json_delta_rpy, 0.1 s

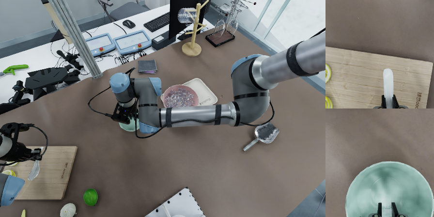R 549 -72 47, 0 1 -100, 74 67 0, 20. L 565 388 98, 0 0 -100, -38 -92 0, 14. Camera 153 -21 799, 42 -26 -87, -52 -85 0

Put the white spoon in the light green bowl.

{"right": {"position": {"x": 0.0, "y": -0.2, "z": 0.3}, "grip": 0.38}, "left": {"grip": 0.00}}
